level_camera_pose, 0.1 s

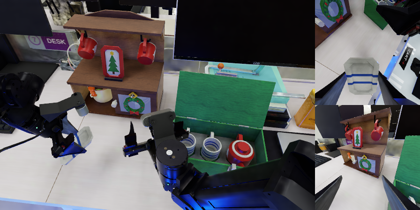R -27 464 376, -35 7 93, 94 6 35, 85. L -211 488 329, 54 84 10, 46 -19 -87, 70. Camera 607, 0 72 69, 100 0 0
R493616344465507593594506535085 L447622332554584510546481413070

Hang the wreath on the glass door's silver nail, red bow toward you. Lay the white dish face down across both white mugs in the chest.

R495611340452502588587507548086 L454618330565575508537478410059
